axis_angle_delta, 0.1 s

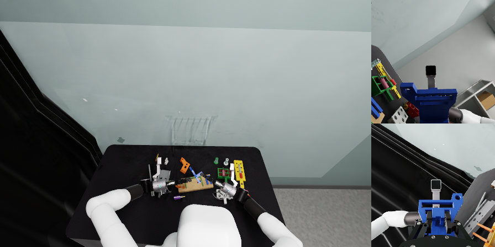R 481 -35 197, 34 90 26, 55 4 -84, 20. L 451 45 181, 20 -97 10, -55 -3 84, 67. Camera -79 65 1197, 70 2 -71, 5 -100 3

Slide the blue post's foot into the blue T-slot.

right position: 0.0 0.1 0.1; rotation: 0.51 -0.44 0.74 0.2; gripper: 0.0
left position: 0.1 -0.7 0.0; rotation: -0.17 0.27 0.95 0.1; gripper: 6.8
